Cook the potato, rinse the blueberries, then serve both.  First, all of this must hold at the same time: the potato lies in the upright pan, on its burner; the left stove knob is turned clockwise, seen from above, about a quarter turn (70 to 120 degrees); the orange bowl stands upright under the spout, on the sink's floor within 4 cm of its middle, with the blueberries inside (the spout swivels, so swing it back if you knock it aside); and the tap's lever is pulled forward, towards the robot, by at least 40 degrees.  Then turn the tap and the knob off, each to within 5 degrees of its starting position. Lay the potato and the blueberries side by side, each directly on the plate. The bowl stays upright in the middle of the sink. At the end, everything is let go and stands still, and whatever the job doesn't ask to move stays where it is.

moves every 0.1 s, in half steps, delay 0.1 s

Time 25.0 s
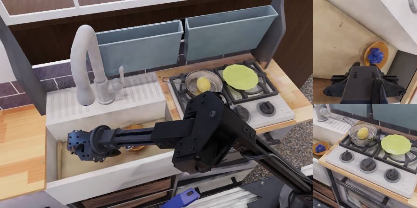C553 R477637318536586537440551439021

hold
hold
R508510507
R513520510
R514522511
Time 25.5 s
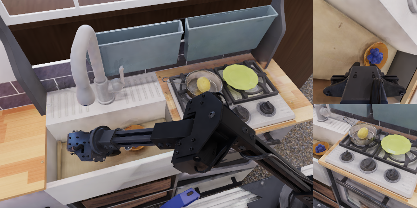C553 R477637319536585538440552439021

R515524509
R514520511
R513516510
R511516509
R510512506
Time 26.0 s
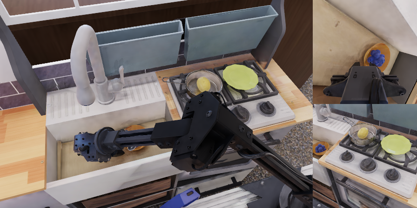C553 R479641320536585538440552439021

R510514506
R509514508
R508512507
R509510505
R507506504
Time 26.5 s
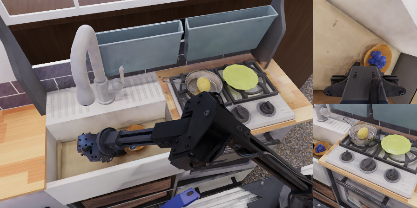C553 R480643321536585538440552439021

R505504503
R505504503498500499479
R504504505500500500479
R505504503499500497491
R502502501500500500495
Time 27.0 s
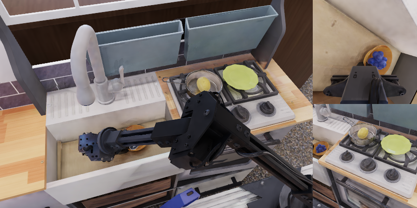C553 R481643322536585538440552439006

R502502501500500500495
R503502499500500500495
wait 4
R493478496
R486456492
R463460480
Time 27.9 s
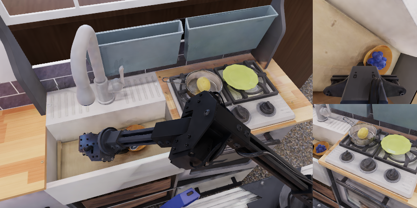C553 R481643322537585538441553439006

R439470469
R446480473
R457498470
R457502470
R457500475
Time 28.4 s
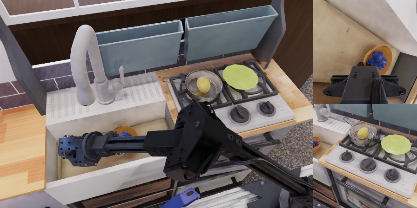C553 R472639318537584539440554441006

R468496479
R478504482
R483508485
R485512486
R486510485
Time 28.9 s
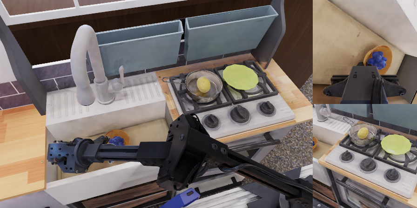C553 R468641316537584539440554441006

R485504486
R488504488
R490506489
R492504490
R493502489
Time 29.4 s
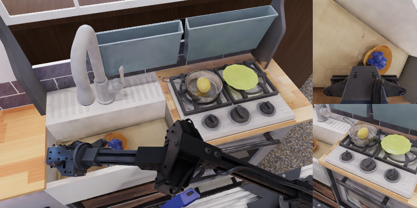C553 R466643315537584539440554441006

R494504490
R495502488
R495502488
R495502488497498498514
R494500490498500499513
R496502491497498501510
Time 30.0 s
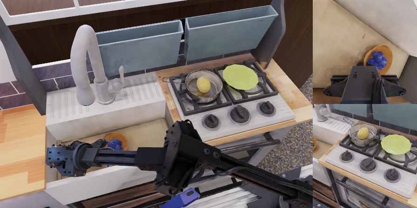C553 R466644315537585539440553441012

R496494495
R497494498
R497496501
R498496499
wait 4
R496478495500502500518
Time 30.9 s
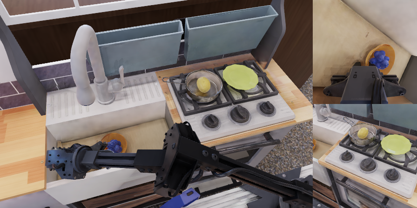C553 R466645314537585538440553440017

R490452489502500501518
R507442504506502513511
R523436523512504528500
R540438535514506531500
R550442546514508527500
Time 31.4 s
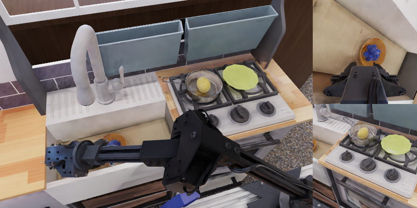C553 R468636313528587540435548441035

R549442547514510527500
R545442545516508528500
R541442545515506530500
R540440547515508530500
R535438551515508530500
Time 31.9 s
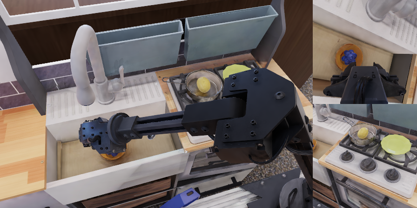C553 R478624322509587548422536450035

R530438552515508530500
R522438553515508530500
R519436555515508530500
R512436554515508530500
R508438553513508529500
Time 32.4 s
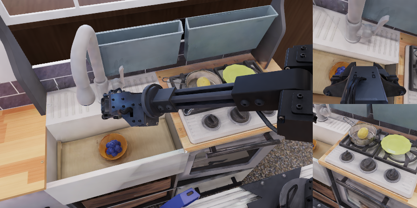C553 R483609333490581558412519457035

R505438554514506527500
R504438556516508528500
R498458559515508530500
R494480557513508529500
R497494545509506519500
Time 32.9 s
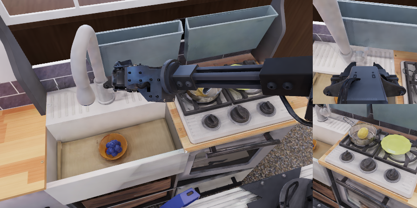C553 R482598344474570566407501463035

R497502533507504511500
R495514527504502505500
R496518523502500504500
R497514521
R500512519503502502500
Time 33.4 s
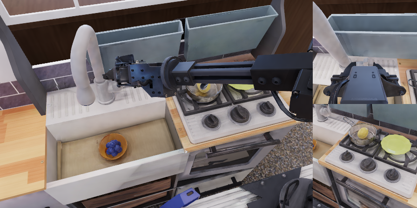C553 R481599350469565570407494464035

R499510518
R499510518
R498508520
R501506517
R502504513
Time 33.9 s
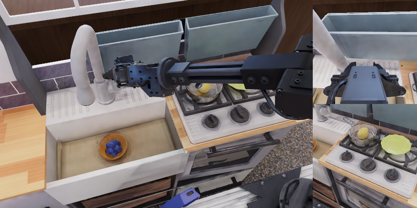C553 R480601352469564570407493465035

R501502510
R501502510
R502502508
R504502509
R503502506
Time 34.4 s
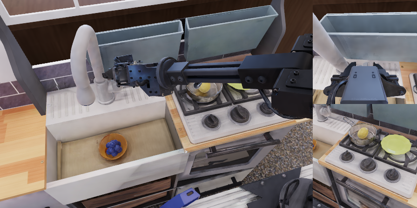C553 R480601353469564571407493465035

R501500503500500500471
R499500502500500500471
R499500502500500500483
hold
hold
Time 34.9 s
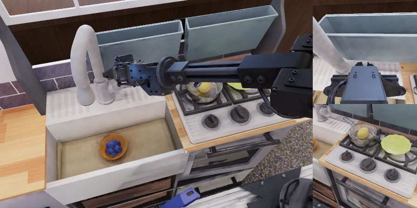C553 R479601354468563571407493464011

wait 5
R504500493514500504490
R504500486530500508490
R503502479536496505490
R503502476536494503490
R503502476537496504490
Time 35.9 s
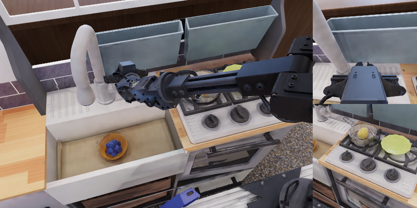C553 R480601352465546582407491465011

R503504476537496504490
R502506478537496504490
R502506478537496504490
R502508478537496504490
R502508480537496504490
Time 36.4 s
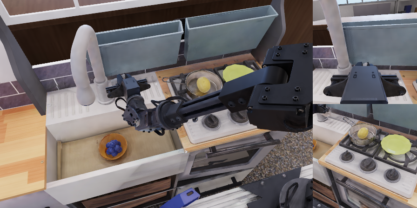C553 R481602348464516592407495464011

R501506487523498500490
R501508487519498500490
R501508487527498502490
R501508487525498501490
R500508488523498500490
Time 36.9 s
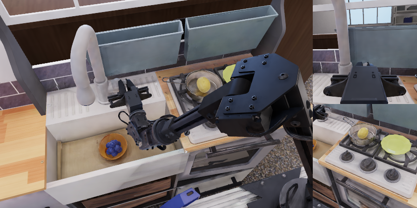C553 R482604345464493593407498463011

R501510487527498502490
R500508488522498499490
R500506493511498497490
R499504495505498496490
R500504496503498495490
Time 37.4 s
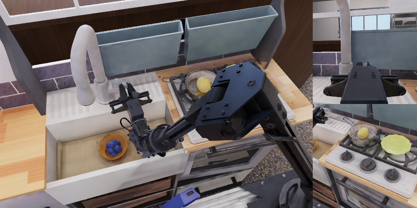C553 R482605344464478591407500463011

R500502496503498495526
R500502496501500494526
R499500497501500498520
hold
hold
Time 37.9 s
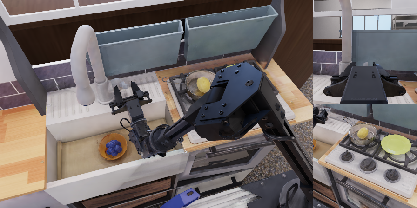C553 R482606344463477590407503463035

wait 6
R509506480
R521510464
R525512457482500494500
R524506459467498490500
R533492468462500489487
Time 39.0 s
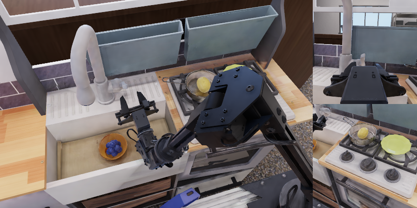C553 R486609338463485592407506463035

R540482475464500490487
R544484477463500488492
R544486480463502488500
R544484480465502489500
R544486480465502489500
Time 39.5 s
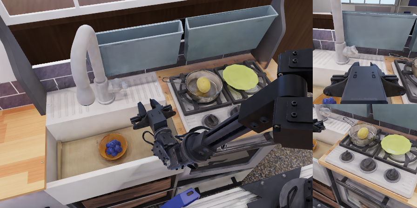C553 R496608332464521591408505462023

R547488484464502490500
R548488486464502490500
R550490490464504490500
R547492491464504490500
R548494494464504490500
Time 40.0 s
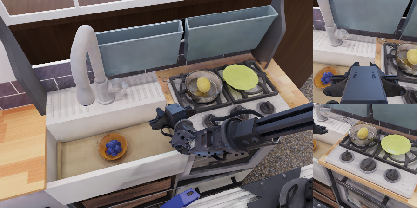C553 R507608327469554578408506460023

R547494495464504490500
R548498498464504490500
R547498500465506493500
R544498505465506493500
R544498508465506493500
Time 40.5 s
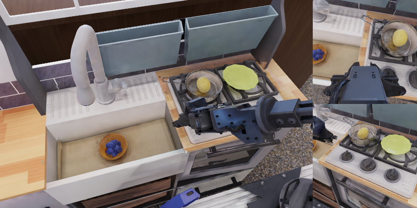C553 R521610325482582554409507459023

R544498512466506494500
R546500513467508492500
R543504514470508492500
R537504515473506491500
R530504513479506492500
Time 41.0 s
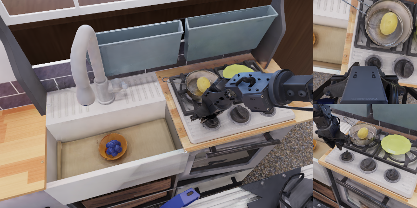C553 R531611326490596528409503458023

R519510511486506496500
R512514507489504498500
R510512506490502497500
R509512505492502498500
R504508505
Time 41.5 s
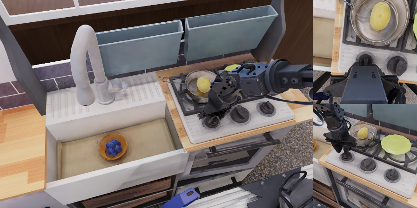C553 R536614327496599516409503459023

R502508504
R500512504
R499510502
R498506503
R498504503
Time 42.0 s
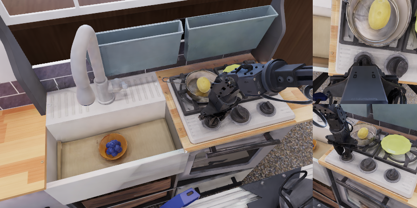C553 R537616327497599515409503460023

R498502503
R498500503
R498502503499502502477
R498502503499502502477
R499500502500500500490
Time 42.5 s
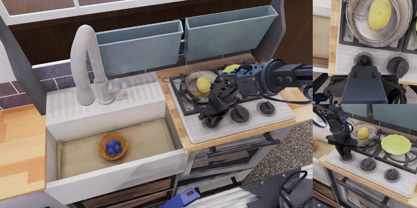C553 R537617327496599514408503460009

R502500501500500500493
R500502500500502500493
R501500503500502500493
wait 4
R500500500498530503493
R500502500497562510493
R500500500497586512493
R503500499496600514493
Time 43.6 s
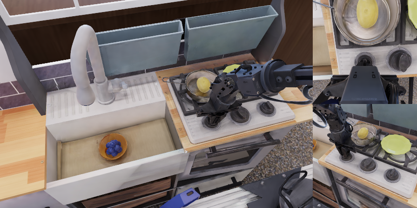C553 R536617327496599514401498488007

R502500501496602514493
R501500503496604514493
R502498504496602514493
R503498502497600512493
R503498502498578511493
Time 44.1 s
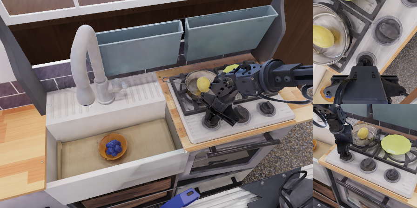C553 R536617328497599514433487573008

R503498502499558509493
R503498502500532504493
R504498500500510500493
R504498500
R503498502
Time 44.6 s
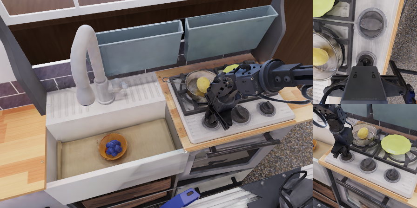C553 R536617328496599515462485591008

R503498502
R504498500
R503498502
hold
hold
